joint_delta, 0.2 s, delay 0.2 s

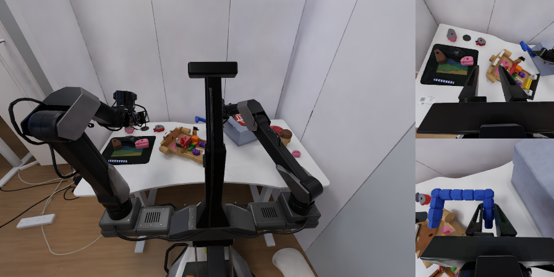R joints 29 152 -127 16 -9 34, 563 -36 75, 64 25 -73, -3 -94 -35, 22. L joints -7 74 -33 -16 5 -16, 333 307 255, 85 -1 -53, 10 -98 19, 40. Camera -367 25 673, 79 -2 -61, -3 -100 0

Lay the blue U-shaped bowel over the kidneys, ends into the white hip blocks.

R448404602531681655488 L310620430400588374499
